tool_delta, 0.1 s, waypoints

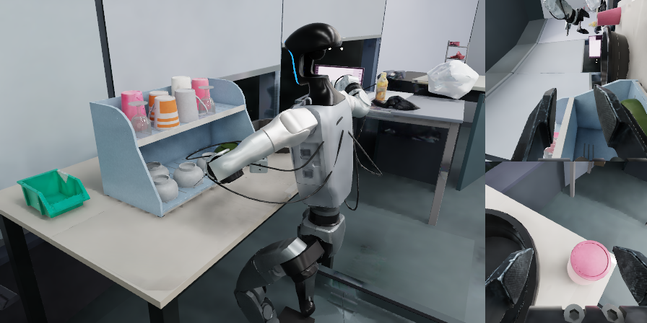R 386 369 1522, -2 62 78, 100 5 -2, 83. L 44 378 1084, 56 -22 80, 1 97 26, 36. Camera 528, 0 37 93, 100 0 0

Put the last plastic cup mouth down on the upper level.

R497510503498499497501 L499500500500501501499
